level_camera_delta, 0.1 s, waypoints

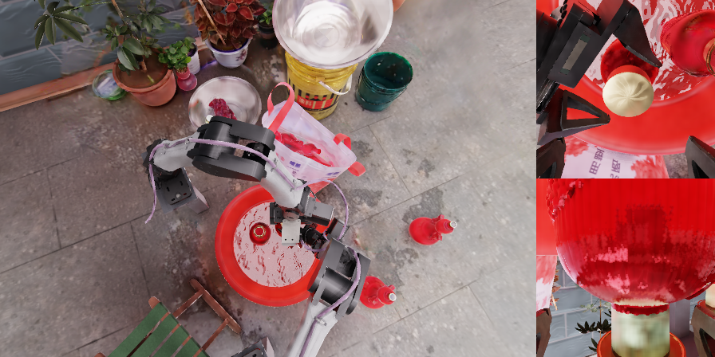R 74 961 159, -72 38 58, -63 0 -78, 89. L 70 867 156, 1 100 0, -100 1 0, 77. Camera 1167, 0 95 32, 100 0 0

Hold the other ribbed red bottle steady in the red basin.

R497502498499499501499 L500506500501501502501
